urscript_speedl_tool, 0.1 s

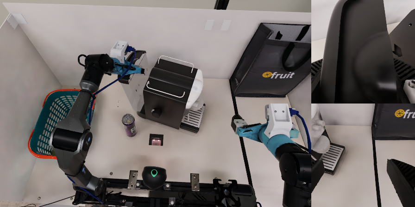R 333 579 283, 6 62 78, 100 -5 -4, 93. L -99 661 564, 35 76 55, 92 -16 -36, 69. Camera 1072, 1 86 51, 100 -1 0

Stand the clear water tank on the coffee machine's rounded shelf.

speedl(in_tool([0.000, 0.000, 0.000, 0.00, 0.00, 0.00]), a=5) # right
rq_move(0) # right
speedl(in_tool([0.001, 0.040, 0.041, -0.02, 0.04, -0.03]), a=5) # left
rq_move(179) # left
